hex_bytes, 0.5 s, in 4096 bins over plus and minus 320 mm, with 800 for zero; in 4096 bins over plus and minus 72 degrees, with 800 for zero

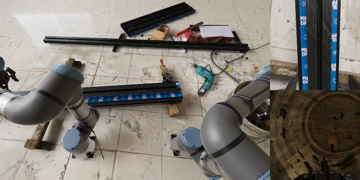R 634 770 260, -26 96 -10, 96 27 10, 2. L -736 722 467, 0 100 0, -8 0 100, 88. Camera 1021, -1 85 52, 100 2 0

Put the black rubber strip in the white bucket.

8168A1A098197FB7FCFEA800800800800800800000
